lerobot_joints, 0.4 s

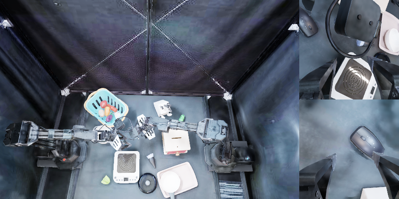R joints -16 24 -2 0 52 -47, 136 25 76, 7 25 -96, 84 50 19, 62. L joints 7 -21 48 0 18 -38, 41 106 159, 8 -69 -72, -72 -53 44, 52. Camera -216 5 1240, 44 -2 -90, 2 -100 3
{"right_j1.pos": -15.8, "right_j2.pos": 23.7, "right_j3.pos": -1.7, "right_j4.pos": 0.2, "right_j5.pos": 52.0, "right_j6.pos": -47.1, "right_grip.pos": 100, "left_j1.pos": 7.5, "left_j2.pos": -21.3, "left_j3.pos": 48.4, "left_j4.pos": -0.4, "left_j5.pos": 17.9, "left_j6.pos": -38.2, "left_grip.pos": 84}

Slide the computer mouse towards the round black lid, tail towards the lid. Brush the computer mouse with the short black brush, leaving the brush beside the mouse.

{"right_j1.pos": -19.9, "right_j2.pos": 31.2, "right_j3.pos": -15.7, "right_j4.pos": 2.5, "right_j5.pos": 64.3, "right_j6.pos": -69.3, "right_grip.pos": 100, "left_j1.pos": 1.2, "left_j2.pos": -5.5, "left_j3.pos": 29.9, "left_j4.pos": 6.8, "left_j5.pos": 37.3, "left_j6.pos": -56.4, "left_grip.pos": 83}
